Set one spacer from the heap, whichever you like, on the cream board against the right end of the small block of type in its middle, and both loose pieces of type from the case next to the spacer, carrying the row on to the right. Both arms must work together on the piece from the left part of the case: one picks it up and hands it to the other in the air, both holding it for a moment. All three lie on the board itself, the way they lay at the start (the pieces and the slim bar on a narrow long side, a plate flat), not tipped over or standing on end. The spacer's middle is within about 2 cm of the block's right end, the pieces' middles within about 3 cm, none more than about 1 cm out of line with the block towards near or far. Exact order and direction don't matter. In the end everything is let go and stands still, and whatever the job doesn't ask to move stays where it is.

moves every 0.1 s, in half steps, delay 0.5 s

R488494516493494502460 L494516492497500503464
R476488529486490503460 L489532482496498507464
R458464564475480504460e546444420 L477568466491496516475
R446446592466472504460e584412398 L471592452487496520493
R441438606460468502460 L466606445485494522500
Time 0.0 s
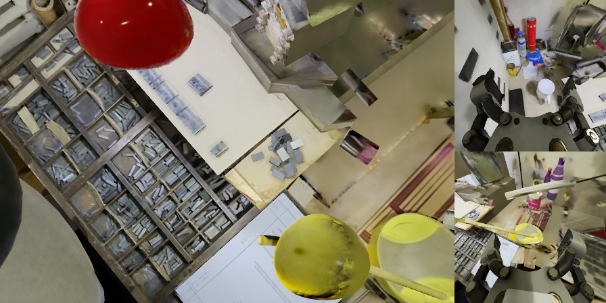C580 R569675214543527586590499456121e475695159 L455670378586525543545501410121e377698290

R445436604459470500460 L468604443485494522500
R444434606460472499473e647330455 L466604442485496522500
R441438606462472498487e639284469 L468602443485496522500
R434460605459474498500 L466604442485496522500
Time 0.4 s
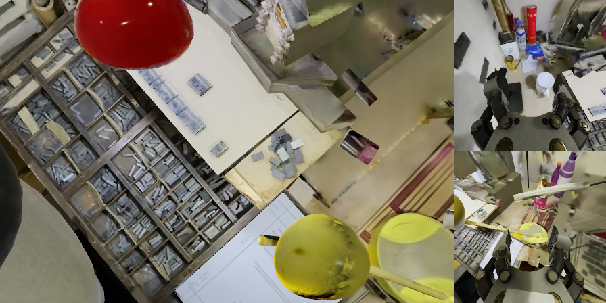C580 R563670222534538586593500463072e481689152 L452679374583533544546501411086e375698284

R434472599459476495500 L469602442484496521500
R425498594456476492500 L466602442485494522500
R417518594453476492500e523250626 L466602442485494522500
R405556587452476494500 L468604441483496522500e471476463
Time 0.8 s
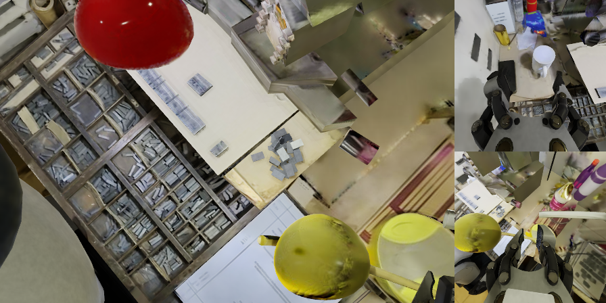C580 R552657244515559579598497483024e506661142 L445700363575550543550500414086e371696269

R404578575457478493500 L466604442483494522500e468478473
R413600554463480496500 L466604442485496522500
R420610543466480496500 L468604441485496522500
R432624527467484497500 L471594446485496519500
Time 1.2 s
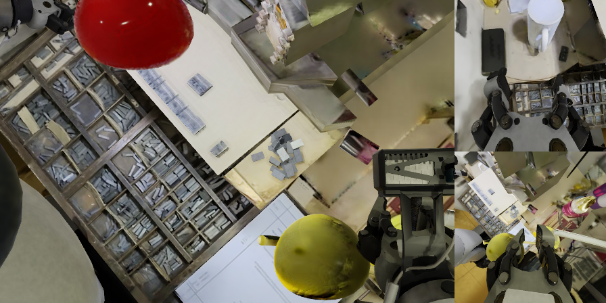C580 R537651264504576564600495500023e521614149 L438720353564565541554500416086e368692257

R441632520470484500500 L475582450488496516500e479490497
R459626509475486501500e518530608 L481556467492496512500e475492504
R473614503477488501500 L488538475495500509500
R484580499486492501500 L495516490
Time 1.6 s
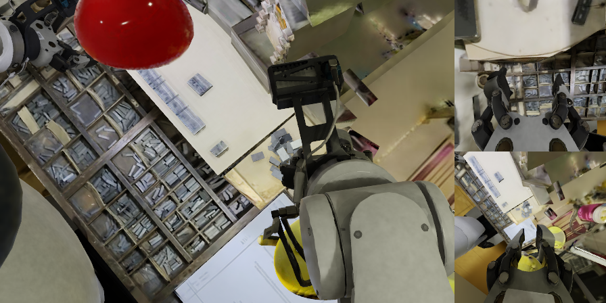C580 R520666278499591542599494515023e523589177 L432740342551578536557501418086e363688251

R491554498492494500500 L498506496
R497524500
R500510500 Le490500508
Le490500508
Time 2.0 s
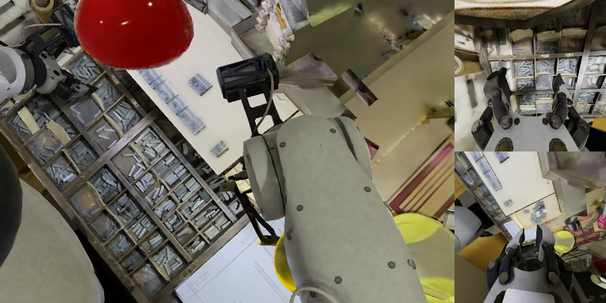C580 R510692282496597522596498527023e525590201 L427755334542585532560501420086e361686249

L498502496
L500502497
hold
hold
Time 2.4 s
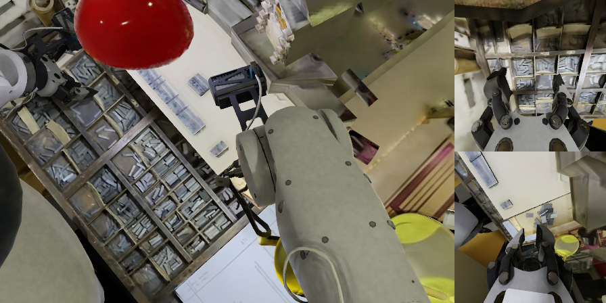C580 R509699282496598519596499529023e526593207 L427755334541585532560501420086e360686250

hold
L495506509499500504468
L488510519499498507468
L475516545501496514479
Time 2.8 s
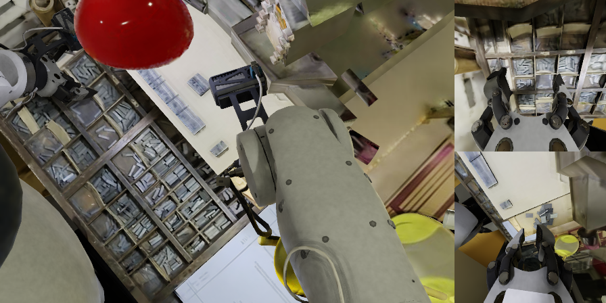C580 R509699282496598519596499529023e526593208 L427756334541586532560501420086e359686250

L466524561502494521495
L462524571503492524500
L465524568503492524500
L476522554504494517500
L486522533502498510500
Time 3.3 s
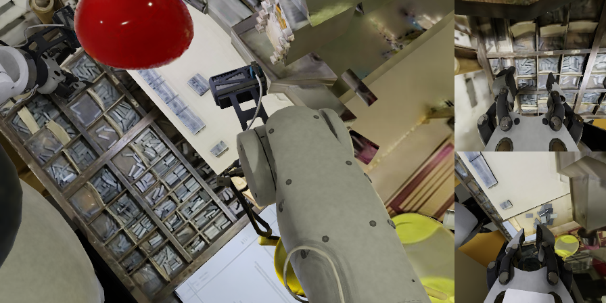C580 R509699282496598519596499529023e526594208 L424758337536588531560504420055e360688254

L492516515
L497510506
L499504501
hold
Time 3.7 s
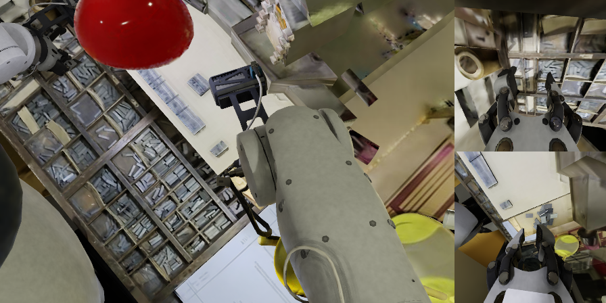C580 R509699282496598519596499529023e526594208 L418763350520592534563515424054e363693263

hold
hold
L500506500
L500512500
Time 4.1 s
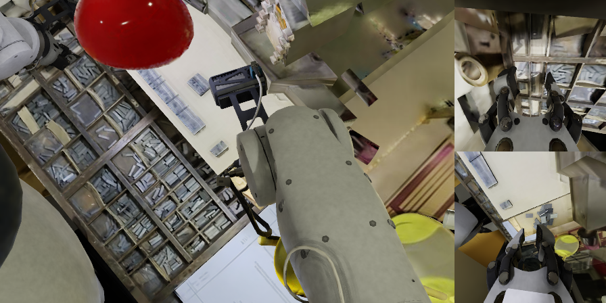C580 R509699282496598519596499529023e526594208 L417765352518592534562516424054e364694265

L500514500
L500510500
L499506501
L499504501
L500500500
hold
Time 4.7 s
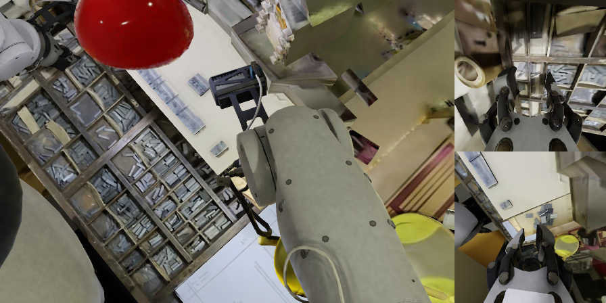C580 R509699282496598519596499529023e526594208 L417767352518592534562516424054e364694266

hold
hold
L497500500
L496500502
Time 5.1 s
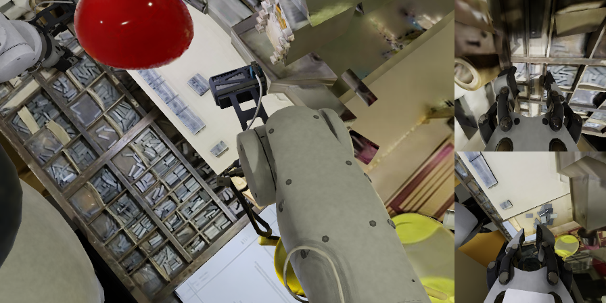C580 R509699282496598519596499529023e526594208 L417768352518592534562516424054e365694266

L496502502
L496502502
L496504502
L496504502
L496504502
L496504502
L500500500
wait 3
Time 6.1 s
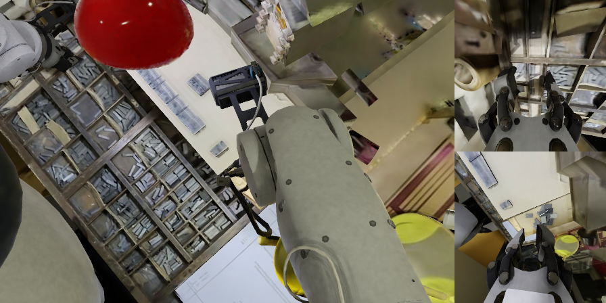C580 R509699282496598519596499529023e526594208 L417768352518592534562516423054e365694266

hold
L501500499
L504500496
L507500493500506500500
L511502491500510500500
L511502491501512501500
L511502491501512501500
L511500488500512500500
L509500490500512500500
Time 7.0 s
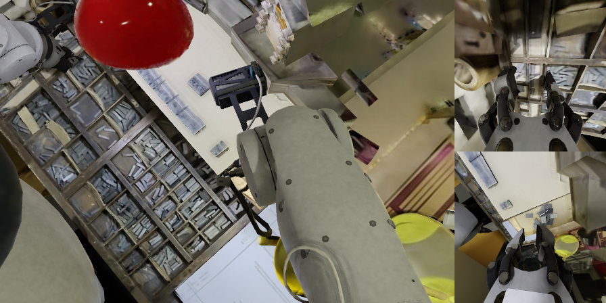C580 R509699282496598519596499529023e526594208 L418768351518592534562516423054e365694266

L507502493500508500500
L503502497
hold
hold
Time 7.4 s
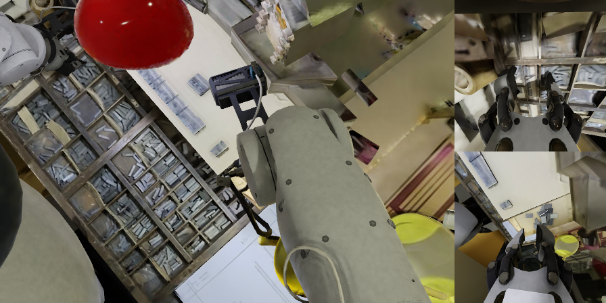C580 R509699282496598519596499529023e526594208 L420768350520592534556518419054e364693266

hold
hold
hold
hold
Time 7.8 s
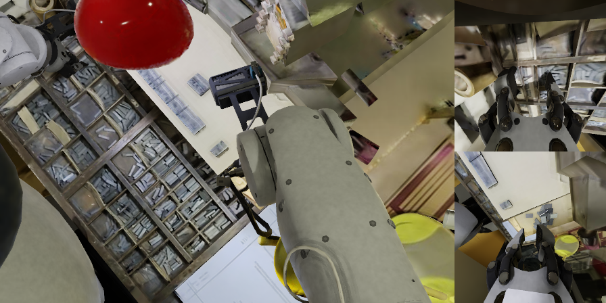C580 R509699282496598519596499529023e526594208 L421768349521592533553518417054e363693266

hold
L499494499
L497488500
L494474503
L492464506
L510460474499496486531
L527460441496492472531
L528470428493492472520
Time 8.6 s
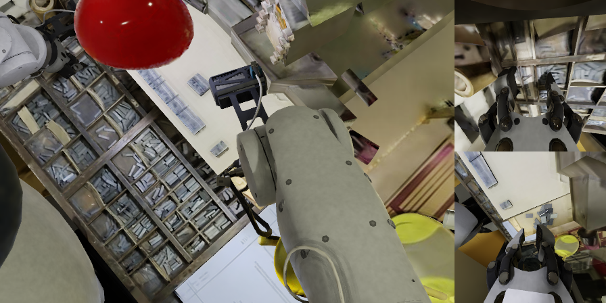C580 R509699282496598519596499529023e526594208 L421767349522592533552517417054e362693266

L523472437496492475500
L516480455496494483500
L509488470497498489500
L504494490
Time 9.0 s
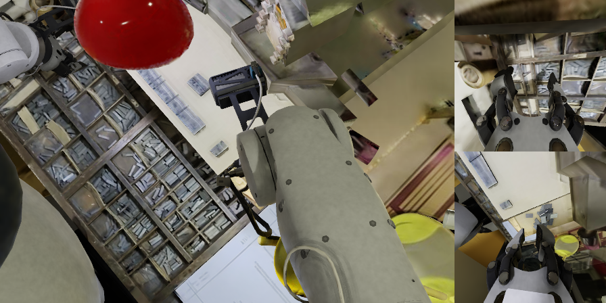C580 R509699282496598519596499529023e526594208 L422761345528590532554513417072e361691262

L498500496
hold
hold
R497508503496500499500 L497506506497496503460
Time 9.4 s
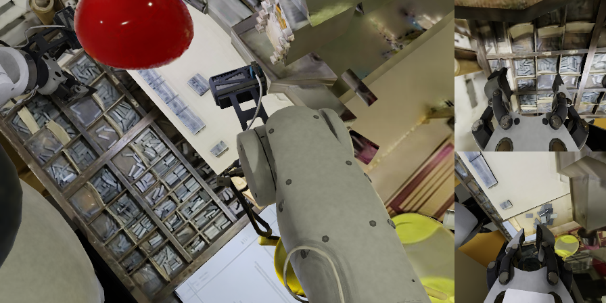C580 R509699282496598519596499529023e526594208 L427755334541586531559501419084e359686251

R496516507491500498500 L496512510495492506460
R491532513483500495500 L496522526492486509460
R488544519478500494500 L493530534489482512460
R488540516486500495500 L496530537489482512469
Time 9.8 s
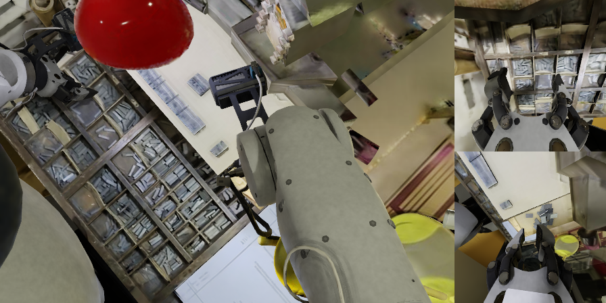C580 R509699282496598519596499529023e526594208 L427755334542585531559500419084e359686251

R492530509491500498500 L497526533489484512483
R496518502 L500518524495488509500e516516533
R497512500 L501510517497492506500e505510524
R499506499 L500506506
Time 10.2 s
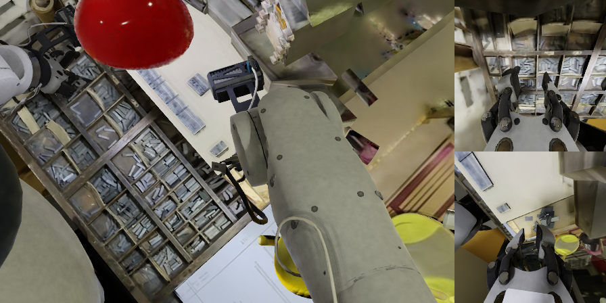C580 R509703283498599511596499529023e525595215 L426759336535589529564500423034e362689253

L502500504
hold
hold
R500502500500496500500
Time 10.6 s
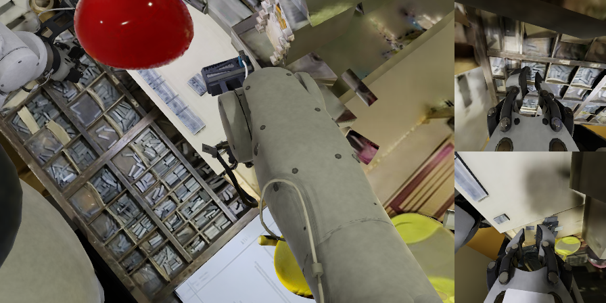C580 R508708285500600505596499529023e523598223 L425764342525593526571500430011e368693260

R500506500500494500500
R500508500
R500506500
R500504500
R500500500
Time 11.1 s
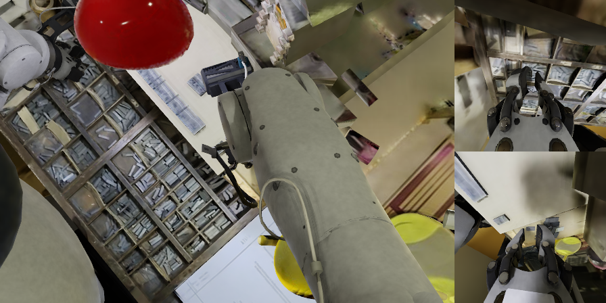C580 R507709285500600505596499529023e523598223 L425765342525593526572500430011e368694261

hold
hold
hold
L500506500
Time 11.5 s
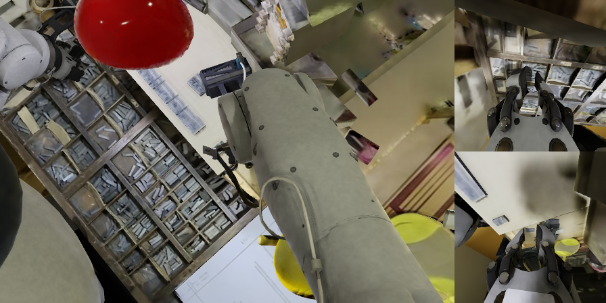C580 R508709286500600505595499531023e523599224 L425764342524593526572500431011e368694261

L500512500
L500514500
L500514500
L501514499
L500512497
L500508497
L500508500
L500508500
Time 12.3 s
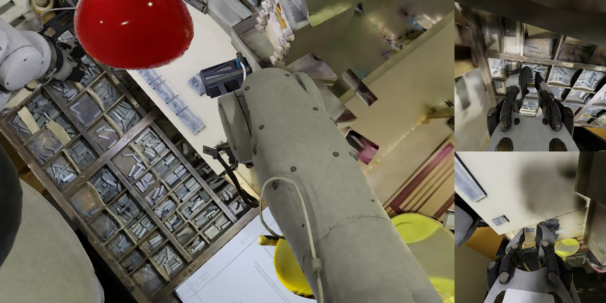C580 R508709286500600505595499531023e523599224 L425766342525593526572500431010e368694261

L500506500
L501506499
L501506499
L501506499
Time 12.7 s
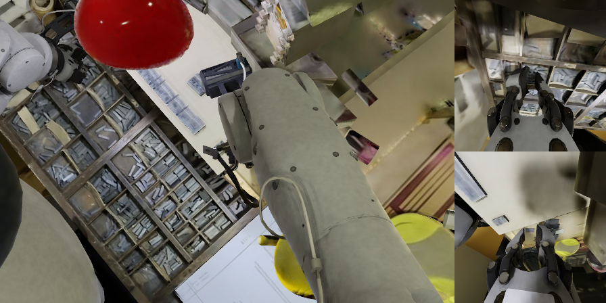C580 R508709285500600505595499531023e523599224 L425768342525593526572500431010e368694261

L500504500
L500504500
L500504500
hold
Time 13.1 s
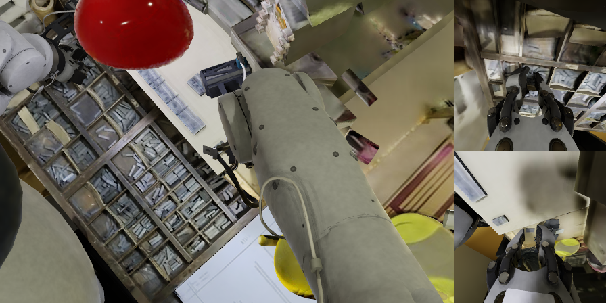C580 R508709285500600505595499531023e523599224 L425769342524593526572500431010e369694262

hold
hold
hold
R500500500500500500495 L500502497500500500495
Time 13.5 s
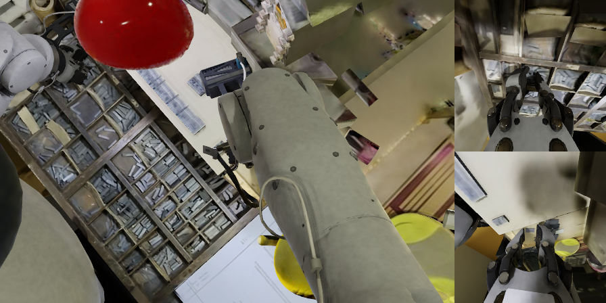C580 R508709285500600505595499531023e523599224 L425770342525593526572500431010e369694262

R500500500500500500495 L500502497500500500495
R500500500500500500491 L500502497500500500495
R500500500500500500492
R500500500500500500493
R500500500500500500494
R500500500500500500495
R500500500500500500495
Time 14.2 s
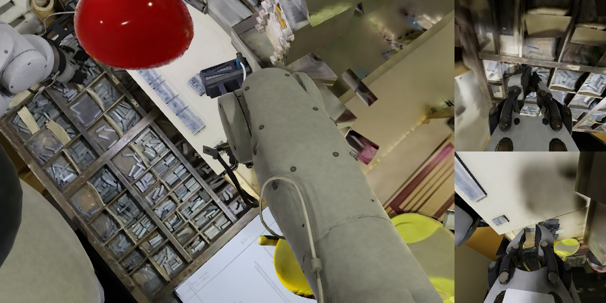C580 R508709285500600505595499531016e523599224 L425770342525593526572501431002e369694262

hold
hold
hold
hold
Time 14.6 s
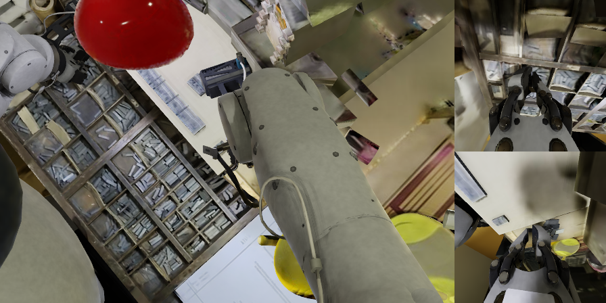C580 R508709285500600505595499531003e523599224 L425770342525593527572501431001e369694262

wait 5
R500504500
hold
hold
hold
R501512501
R501516501
R498512496
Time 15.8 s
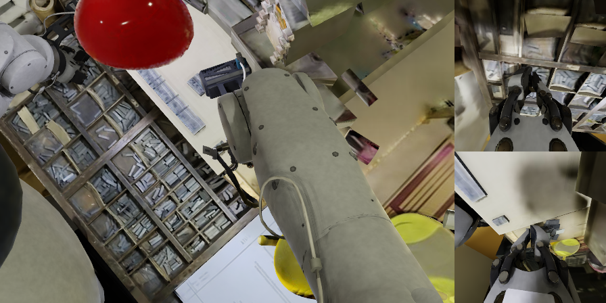C580 R507710285499600504595499532000e523599224 L425770342525593527572501431001e369694262

R495506490
R492498485
R489494479
R492496482
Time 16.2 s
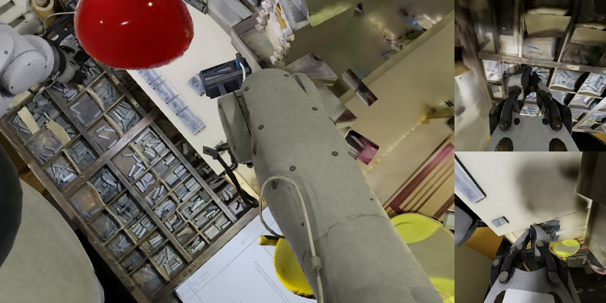C580 R508710286500600505595499532000e523599224 L425770342525593527572501431001e369694262

R497498489
R497500492
R497500494
R500500497
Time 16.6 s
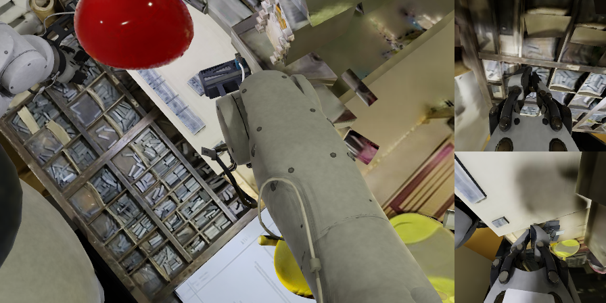C580 R507710285500600506595498532000e523599224 L425770342525593527572501431001e369694262

hold
R500502497
R500500500
hold
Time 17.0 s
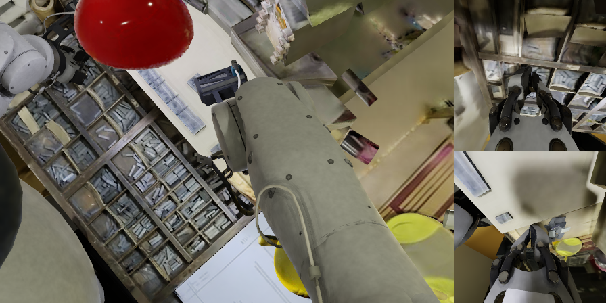C580 R506710283500600505595499532000e523598223 L425770342525593527572501431001e369694262

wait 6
R500498500 L500494500
R500496500 L500488500
R500492497500504500522 L499472499
R500488494500508500522 L497456497
R498490496500506500516 L487446488
R499496499 L478442477
L479456481
L488472489
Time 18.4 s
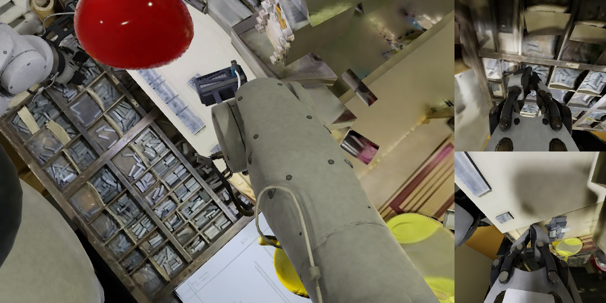C580 R506710283500600505595499530005e523598222 L425768341524594526572501431001e368693260

L494486497e484494499
L499492501e487498505
L500494506
L502496504
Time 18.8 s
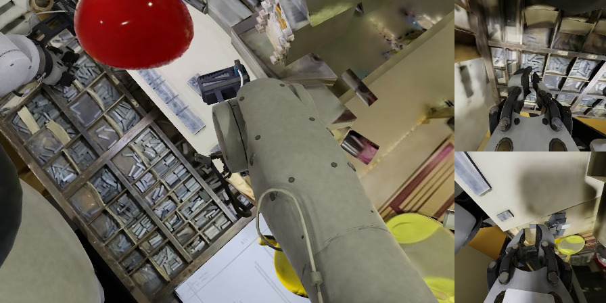C580 R506709282500600505596499528021e523598222 L422759337524594526572500431001e365691256

L502496504
L502496504
L503496506
L503496506
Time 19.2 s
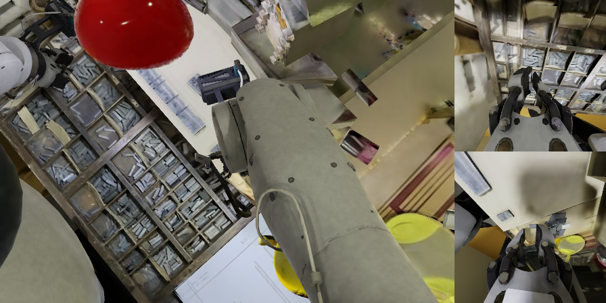C580 R506709282500600505596499528021e523598222 L421757336524594526572500431001e363690255

L503496506
L503496506
L503496506
L502496504
L500496503
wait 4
R504500504500500500495
